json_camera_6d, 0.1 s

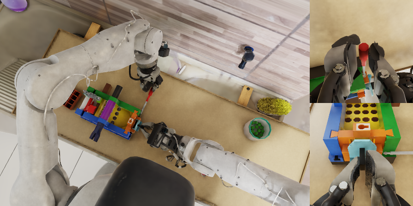R -42 86 980, -87 -36 34, 44 -88 18, 6. L -10 -56 1027, 11 54 83, 88 34 -34, 11. Camera 1060, 0 -21 -98
{"right": {"position": [-0.042, 0.086, 0.980], "rotation": [-0.234, -0.308, -0.922, 0.440, -0.879, 0.182], "gripper": 0.006}, "left": {"position": [-0.010, -0.056, 1.027], "rotation": [0.469, -0.770, 0.433, 0.876, 0.342, -0.340], "gripper": 0.011}}

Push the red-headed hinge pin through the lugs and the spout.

{"right": {"position": [-0.046, 0.085, 0.982], "rotation": [-0.236, -0.308, -0.922, 0.439, -0.880, 0.182], "gripper": 0.000}, "left": {"position": [-0.010, -0.056, 1.027], "rotation": [0.469, -0.769, 0.434, 0.876, 0.342, -0.340], "gripper": 0.000}}
